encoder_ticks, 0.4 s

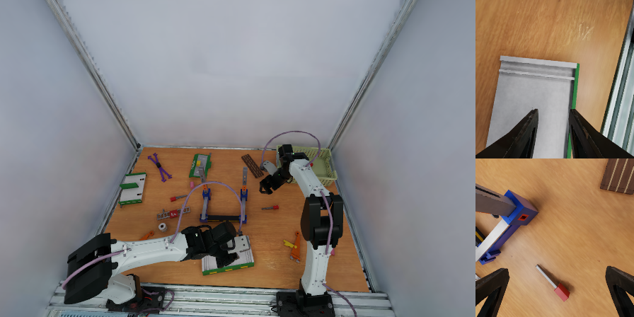R joints 7 120 103 -64 -21 -35, 432 -189 108, 10 38 -92, 70 -68 -21, 91. L joints -64 92 55 -23 10 5, 144 -49 81, 6 -52 -85, -95 -29 10, 31. Camera -51 -64 895, 63 2 -77, 3 -100 0
2131,3415,3222,1321,1809,1649,91,1325,3093,2669,1791,2160,2105,31

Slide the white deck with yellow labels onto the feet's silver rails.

2131,3415,3222,1321,1809,1649,92,1318,3098,2649,1787,2224,2135,30
